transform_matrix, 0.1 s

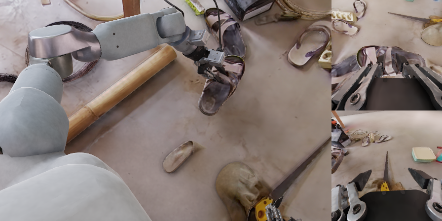R 418 -209 229, 81 12 -58, 14 -99 0, 101. L 542 242 148, 35 -60 -72, -86 -50 0, 30. Camera 118 12 1202, 18 23 -96, 80 -60 0
right matrix: 0.572 0.141 0.808 0.418 0.079 -0.990 0.117 -0.209 0.817 -0.003 -0.577 0.229; gripper: 0.101
left matrix: 0.362 -0.864 0.351 0.542 -0.618 -0.504 -0.603 0.242 0.698 0.001 -0.716 0.148; gripper: 0.030

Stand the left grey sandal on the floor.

left matrix: 0.210 -0.956 0.203 0.545 -0.686 -0.292 -0.667 0.199 0.697 0.001 -0.717 0.138; gripper: 0.000
